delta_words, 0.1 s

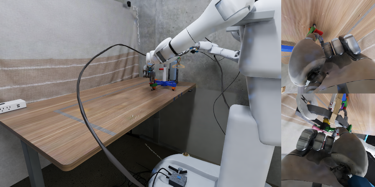R 290 37 1326, -61 79 -4, 77 57 -29, 0, tips -41 -157 227, -41 -161 226, -20 -142 134, 1 -143 131, 21 -149 123. L 94 260 1287, 0 100 1, -47 -1 88, 0, tips -57 161 212, -58 167 214, -32 149 122, -11 151 120, 9 157 112. Camera 329, 0 27 96, 100 0 0

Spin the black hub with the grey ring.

R left 4 up 2 near 5 tipaway 2 ccw 1 tipright 1t500500500i500500500 L right 0 tipaway 0t500499500i500500500
